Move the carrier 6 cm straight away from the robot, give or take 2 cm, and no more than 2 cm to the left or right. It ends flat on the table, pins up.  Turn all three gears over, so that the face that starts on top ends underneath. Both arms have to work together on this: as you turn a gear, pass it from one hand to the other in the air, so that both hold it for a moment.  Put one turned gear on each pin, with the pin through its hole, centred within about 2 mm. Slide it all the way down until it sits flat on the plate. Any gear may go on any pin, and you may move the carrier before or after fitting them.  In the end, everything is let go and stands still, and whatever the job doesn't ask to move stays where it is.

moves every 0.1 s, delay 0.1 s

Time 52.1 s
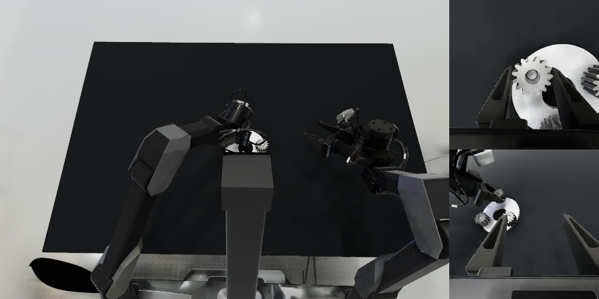C567 R556688346435537567576521562063 L505723359519586547593500463042

L500508498
L500508498
L500507498
L500506498
L500504498
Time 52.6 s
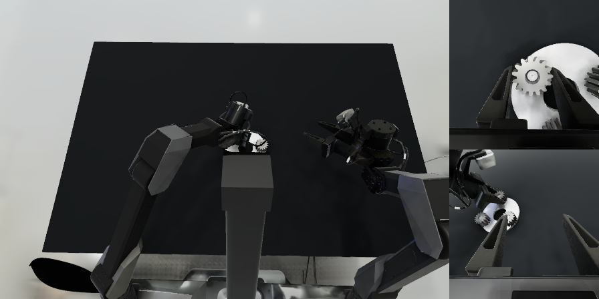C567 R556688346435537567576521562063 L505725359518586547593500463042

L500504498
L500504498
L500504498
L500504498
L500503499
L501502499
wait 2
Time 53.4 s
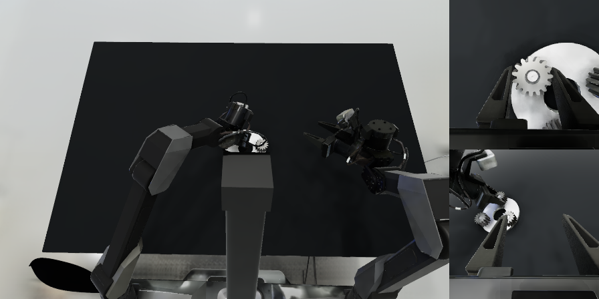C567 R556688346435537567576521562063 L504726359518587546593500463042

L500500500499500499519
L500500500500500499519
L499493500500500500533
L499486499500500501522
L498468497500500500511
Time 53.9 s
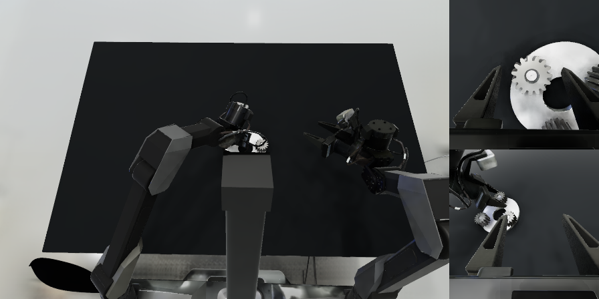C567 R556688346435537567576521562063 L504725359518587546593500463073

L498453493
L497451490
L497457488
L497472489
L498482492
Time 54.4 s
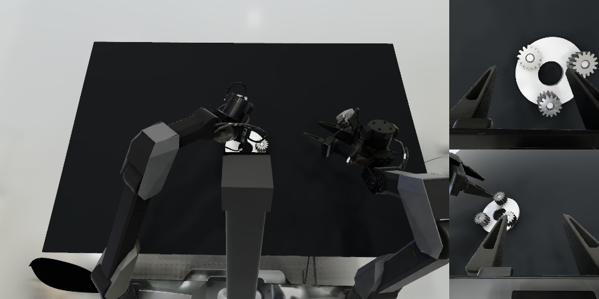C567 R556688346435537567576521562063 L503708355518587546593500463079

L499491496
L500496498
hold
hold
hold
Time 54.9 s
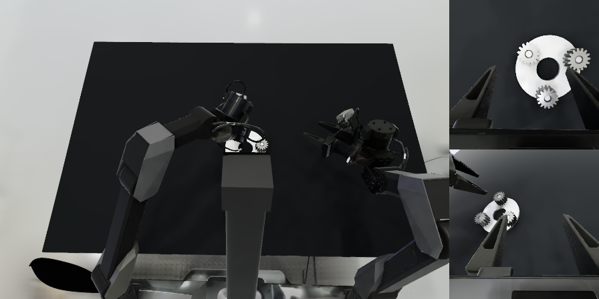C567 R556688346435537567576521562063 L502705353519587546593500463079

hold
hold
hold
hold
hold
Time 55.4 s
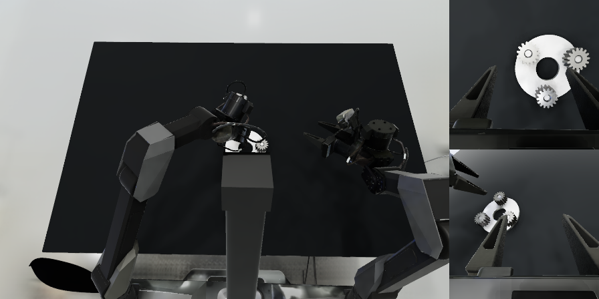C567 R556688346435537567576521562063 L502705353519587546593500463079

hold
hold
hold
hold
hold
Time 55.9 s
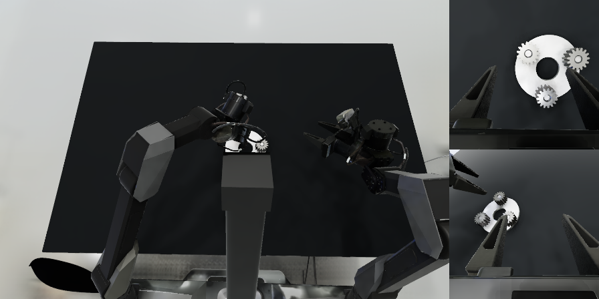C567 R556688346435537567576521562063 L502705353519587546593499463079

done
